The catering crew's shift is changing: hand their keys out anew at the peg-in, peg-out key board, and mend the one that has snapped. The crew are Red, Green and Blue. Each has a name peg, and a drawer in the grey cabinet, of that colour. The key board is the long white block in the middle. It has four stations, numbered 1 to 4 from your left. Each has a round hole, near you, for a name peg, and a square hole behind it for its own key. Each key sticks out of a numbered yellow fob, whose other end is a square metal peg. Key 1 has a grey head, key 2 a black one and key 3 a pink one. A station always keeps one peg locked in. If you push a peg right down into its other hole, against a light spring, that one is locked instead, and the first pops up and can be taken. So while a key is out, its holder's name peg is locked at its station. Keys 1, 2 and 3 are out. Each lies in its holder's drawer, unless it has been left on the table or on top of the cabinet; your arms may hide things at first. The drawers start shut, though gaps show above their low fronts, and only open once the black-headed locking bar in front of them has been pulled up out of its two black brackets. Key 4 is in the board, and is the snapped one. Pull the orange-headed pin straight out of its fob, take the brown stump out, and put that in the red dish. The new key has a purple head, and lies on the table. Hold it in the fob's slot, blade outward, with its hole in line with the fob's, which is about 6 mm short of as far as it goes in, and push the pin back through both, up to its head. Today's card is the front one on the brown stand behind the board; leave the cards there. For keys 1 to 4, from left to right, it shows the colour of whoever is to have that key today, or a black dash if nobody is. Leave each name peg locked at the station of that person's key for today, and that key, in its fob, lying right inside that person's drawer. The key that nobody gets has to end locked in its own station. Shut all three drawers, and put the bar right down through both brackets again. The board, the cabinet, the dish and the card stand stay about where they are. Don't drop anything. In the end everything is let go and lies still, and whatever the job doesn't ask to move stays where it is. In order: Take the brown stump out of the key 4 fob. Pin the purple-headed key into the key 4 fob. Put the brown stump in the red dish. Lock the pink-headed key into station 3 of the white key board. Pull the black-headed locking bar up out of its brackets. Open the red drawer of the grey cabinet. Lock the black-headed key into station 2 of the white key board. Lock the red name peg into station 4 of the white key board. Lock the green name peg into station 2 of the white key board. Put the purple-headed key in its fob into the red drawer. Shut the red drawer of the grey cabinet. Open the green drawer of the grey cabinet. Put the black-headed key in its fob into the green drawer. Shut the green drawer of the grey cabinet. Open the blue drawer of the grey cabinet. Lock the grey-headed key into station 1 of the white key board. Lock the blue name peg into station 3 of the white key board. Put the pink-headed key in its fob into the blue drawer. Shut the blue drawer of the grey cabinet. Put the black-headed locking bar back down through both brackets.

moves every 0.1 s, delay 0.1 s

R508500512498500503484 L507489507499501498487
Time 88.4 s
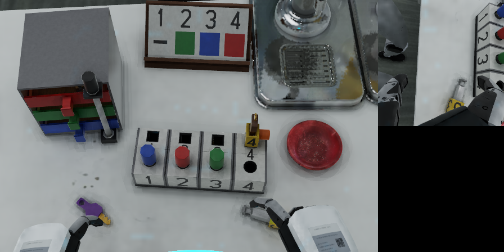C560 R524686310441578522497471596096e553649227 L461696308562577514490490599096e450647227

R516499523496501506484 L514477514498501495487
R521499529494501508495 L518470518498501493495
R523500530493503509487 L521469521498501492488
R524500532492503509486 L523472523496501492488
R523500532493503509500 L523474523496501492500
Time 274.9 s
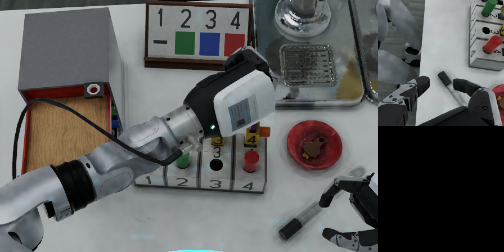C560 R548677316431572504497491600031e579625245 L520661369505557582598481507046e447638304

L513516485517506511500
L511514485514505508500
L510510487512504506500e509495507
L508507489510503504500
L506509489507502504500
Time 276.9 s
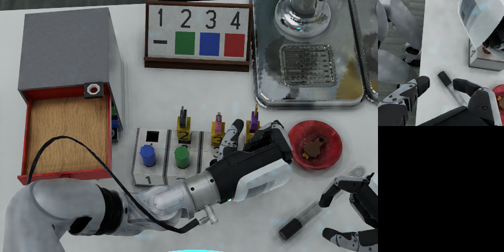C560 R548677316431572504497491600031e579625245 L527678355507535594600501493046e456639307

L500497502
L500498501
hold
hold
hold
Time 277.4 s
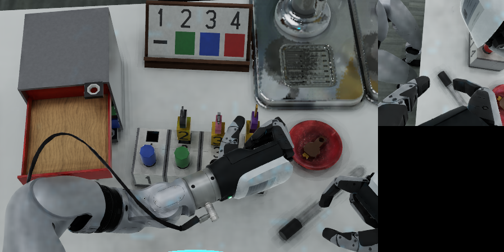C560 R548677316431572504497491600031e579625245 L527677356507534594600501492047e457639307

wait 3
L501506500
L501511501
L500513502
L500512501
L500510501e512504500
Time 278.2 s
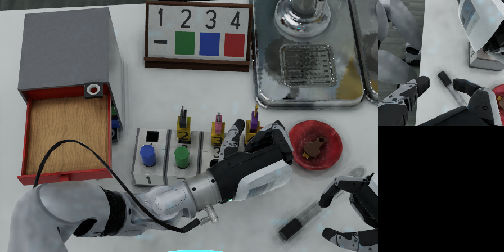C560 R548677316431572504497491600031e579625245 L527680356507534594600501492047e458641307

L500507501e512500503
L499508501
L497510500
L497510501
L498509499
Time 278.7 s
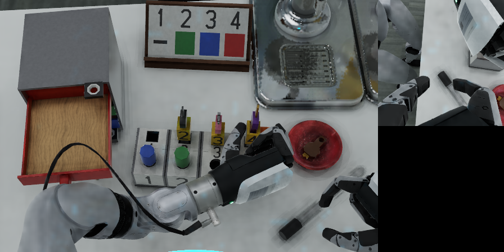C560 R548677316431572504497491600031e579625245 L528683356507534594600500492047e462642307

L499506499e507501500
L500503499e507499502
L499503500500499500460
L498503500500499500460
L499502500500500501466
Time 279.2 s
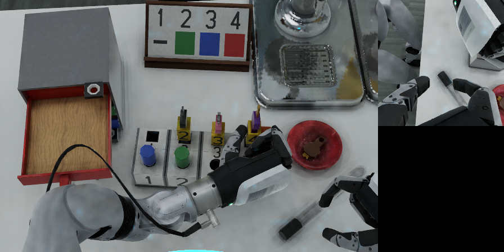C560 R548677316431572504497491600031e579625245 L528684356507534594600500493039e463643307

L500503499500500501466
L500502499500500501466
L499502500
L500502499
hold
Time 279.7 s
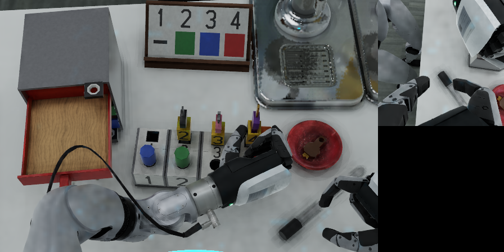C560 R548677316431572504497491600032e579625245 L528684356507534594600500493039e463643307

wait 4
L500499500500500500509
L500497501
L500490501
L500484502
L500476501
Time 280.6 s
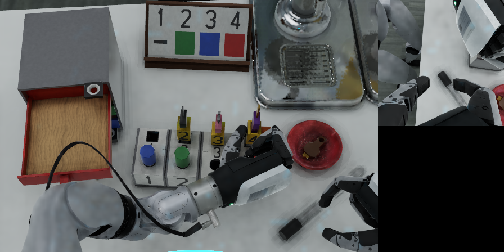C560 R548677316431572504497491600032e579625245 L528684356506534594600501493039e463642307

L500468503
L500464502501500497500
L500465500
L505459498494496494490
L512453495487493490490
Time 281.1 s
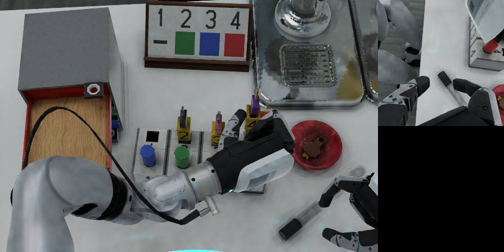C560 R548677316431572504497491600032e579625245 L527673357505533594600503494039e461631311

L506459494482490488490
L496467496481489486490
L487476496481489486490
L484478496482490486490
L482479496483490486490
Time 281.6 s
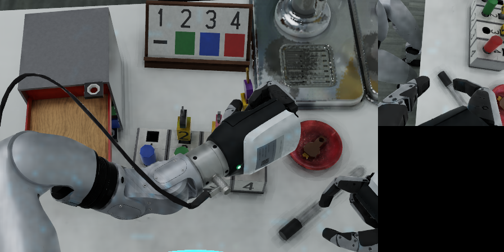C560 R548677316431572504497491600032e579625245 L523660356494557582599492513039e455617311

L482481495484491485490
L479484495484491485490
L477484496485491485490
L477486497486492486490
L482487497488494488490
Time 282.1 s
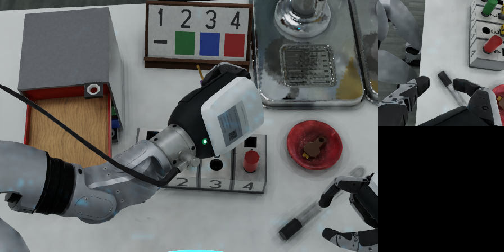C560 R548677316431572504497491600032e579625245 L509658355491579560592484535039e444612306

L487487498491496489490
L491488499494497491490
L494487500497498492490
L496487501498498494490
L497487502499498494490
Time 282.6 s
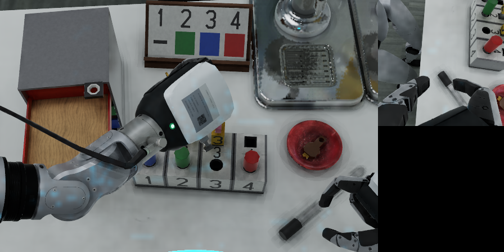C560 R548677316431572504497491600032e579625245 L500658354494589545587483547039e437610300

L497487503500498495490
L497486504501499495490
L497487504501499495490
L498487504501499495490
L501486505502499495490
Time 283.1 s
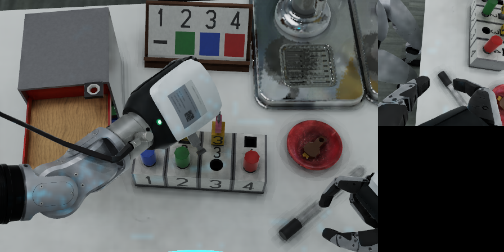C560 R548677316431572504497491600032e579625245 L496659353495592538585483551039e434609298

L503486505503500496490
L504485506505500497490
L503485506505500498490
L503485507505500498490
L503486506505500498490
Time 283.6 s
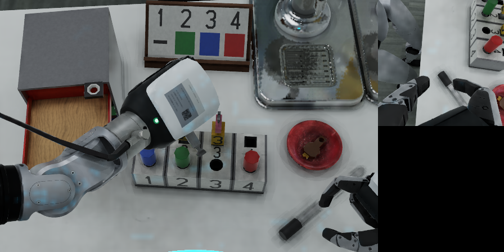C560 R548677316431572504497491600032e579625245 L496659353497593537584483551039e434609297

L502488505504500498490
L501491504504500499490
L501495502
L501497501
hold
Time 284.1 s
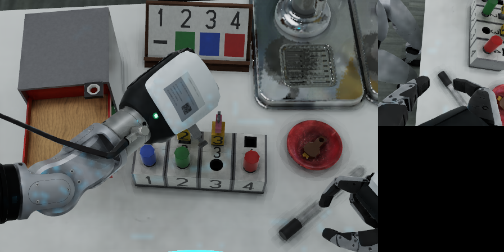C560 R548677316431572504497491600032e579625245 L497655355498591541583479551039e433609297

hold
hold
Le495514497
Le490528495
Le490537493
L500490505e493538493
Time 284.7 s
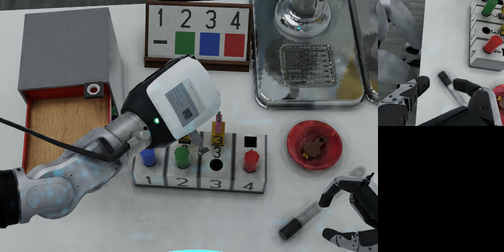C560 R548677316431572504497491600032e579625245 L497658353499593538584480551039e432615296

L498491505503500501490e496540493
L494493505502499501490e500543493
L490496505502497502490e503545492
L488499505501496502490e504537493
L486501504500495502490
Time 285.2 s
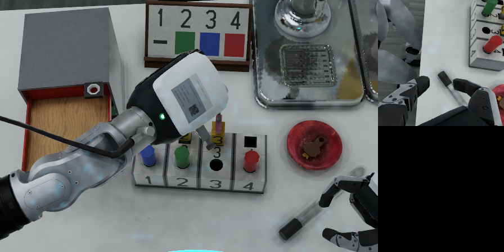C560 R548677316431572504497491600032e579625245 L500655354501591541585478548039e431629295

L487503503499496500490
L493507499498498499490
L497507498
L498504499
L499503499
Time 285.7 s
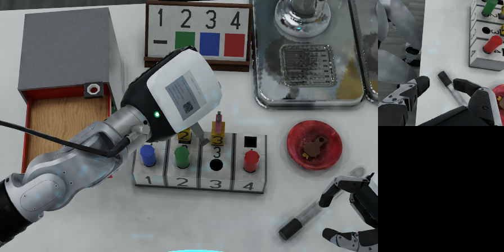C560 R548677316431572504497491600032e579625245 L497655355499591542584478550039e432634293

L499502499
hold
hold
hold
hold
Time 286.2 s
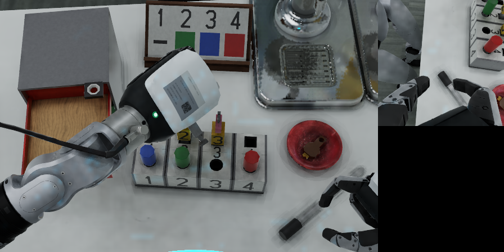C560 R548677316431572504497491600032e579625245 L497655355499591541584479550039e431635293

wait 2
L494502498494497497490
L486503497488494493490
L474503495484492490490
L465503495483491490490
L462501495484492490490
L464499495486494489490
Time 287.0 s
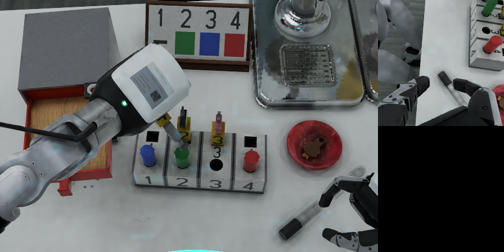C560 R548677316431572504497491600032e579625245 L486657354502597524576483563039e427631288

L474498496490496491490
L473498496490496491490
L469498497489495490490
L469498497490495491490
L468498497490494491490
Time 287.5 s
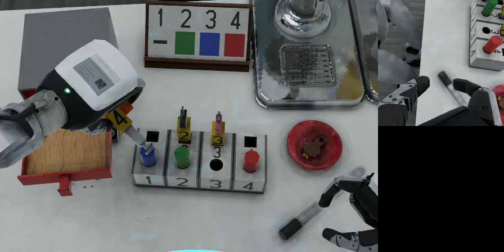C560 R548677316431572504497491600032e579625245 L471658353511599506568488572039e423625282

L469498496490495491490
L470498496490495491490
L480496499494496493490
L483497498494497494490
L485498497494498495490
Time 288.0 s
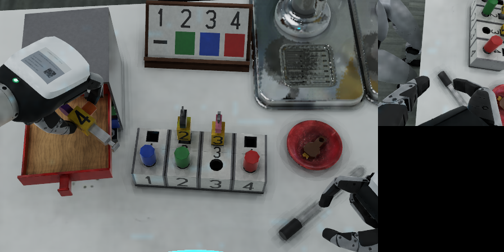C560 R548677316431572504497491600032e579625245 L458658352519598495561492579039e423623281

L485497498495497495490
L487498498496497495490
L490498498496498495490
L492496499497499496490
L493496499497498496490
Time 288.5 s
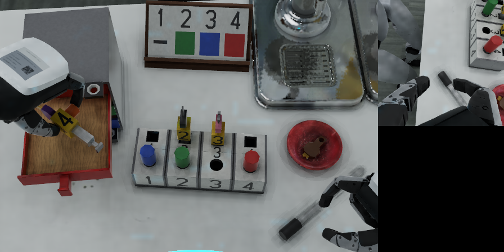C560 R548677316431572504497491600032e579625245 L452659352523597489558496581039e424623283

L493497498497498496490
L494497499498499496490
L496496499499499496490
L499496499500500497490
L501496499
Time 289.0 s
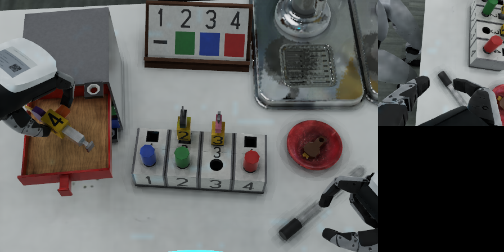C560 R548677316431572504497491600032e579625245 L449659352525596486557498582039e424623285

L501496500
L502495500
L502495500
L502496500
L501497500
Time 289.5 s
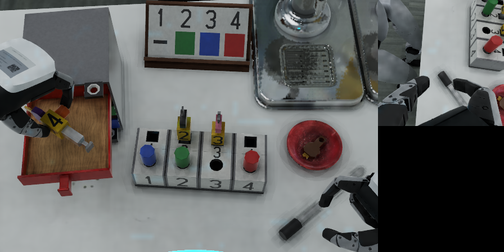C560 R548677316431572504497491600032e579625245 L449659352526596486557497582039e424623285

hold
hold
hold
hold
L500511502499499498490
L500522503498498497490
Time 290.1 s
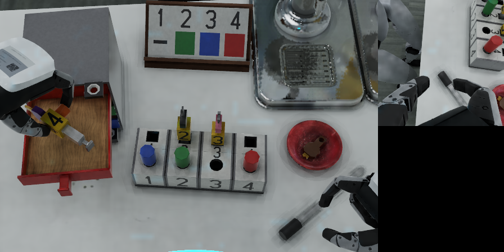C560 R548677316431572504497491600032e579625245 L449658352527595486557496582039e424623285

L498529503498497497490
L496530501497498499490
L497523500
L497519499
L498516498
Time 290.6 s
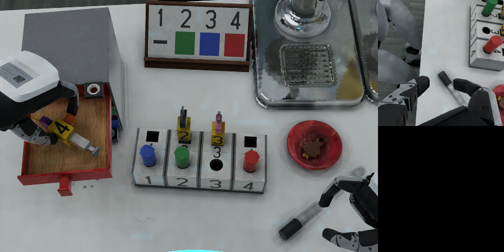C560 R548677316431572504497491600032e579625245 L449667353531594485554496584039e425627286

L498516498
L498515498
L498514498498500501490
L499511498
L499511498
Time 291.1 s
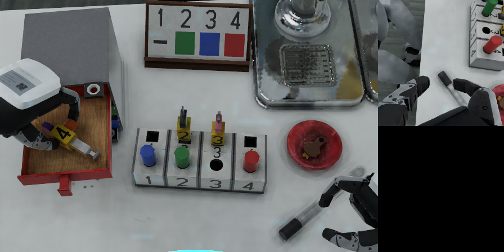C560 R548677316431572504497491600032e579625245 L448672353531594484554496584039e426629287

L500510498
L500510498
L500507498
L500506498
L500506497499500501518
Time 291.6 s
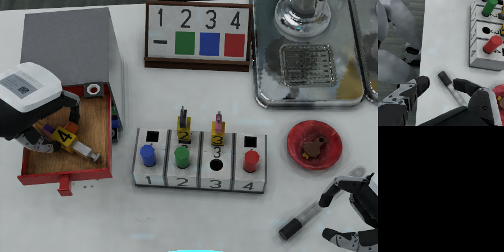C560 R548677316431572504497491600032e579625245 L448674353531594484554496584039e426630287

L500505498499500501518
L501504498499501500507
L500502499499500500505
L499502499
L500502499
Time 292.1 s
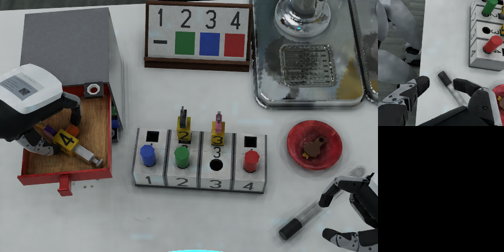C560 R548677316431572504497491600032e579625245 L448675353531594484554497584043e426630287

hold
hold
hold
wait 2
L500488499
L500477499
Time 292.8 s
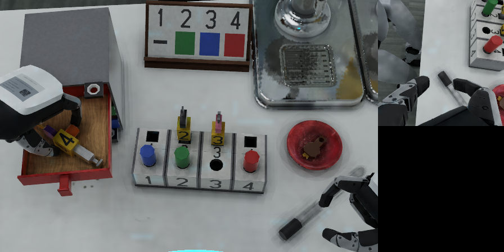C560 R548677316431572504497491600032e579625245 L448675352531594483554498584043e426630287

L502468499
L504464500
L495472488503503498500
L487481476503505496500
L481487470503507495500
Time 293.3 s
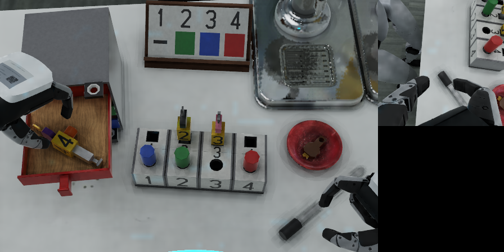C560 R548677316431572504497491600032e579625245 L446665349530594482555498583043e424625284

L481490468507504496495
L480491465511501497495
L484493466512501499500
L492489473518501500500
L491491473521498503500
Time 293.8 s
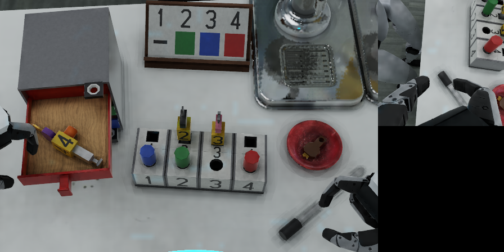C560 R548677316431572504497491600032e579625245 L435664333534593489556489582043e421622271

L498492479524498509492
L503473497533499513492
L500482498529498520500
L502502486519498523500
L510517482513500523500
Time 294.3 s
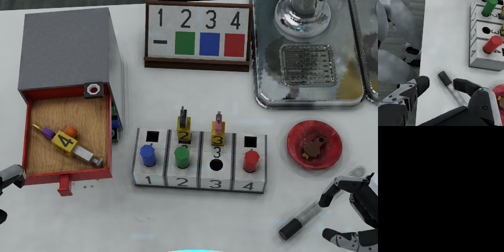C560 R548677316431572504497491600032e579625245 L434665321524595520553470580038e424628245

L516525481510501522500
L513519487506502516500
L516521489503502513500
L522528488501503511500
L527532488501502510500
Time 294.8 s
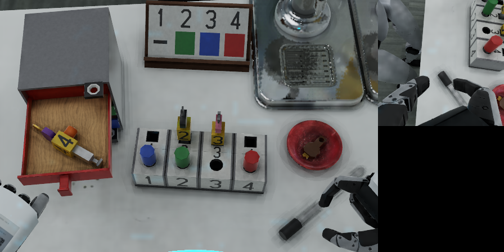C560 R548677316431572504497491600032e579625245 L440673315502594535559471575038e435640233

L518523504500503508500
L508511520499503504500
L502506525498502501500
L499508520496499499500
L499508524496499499500
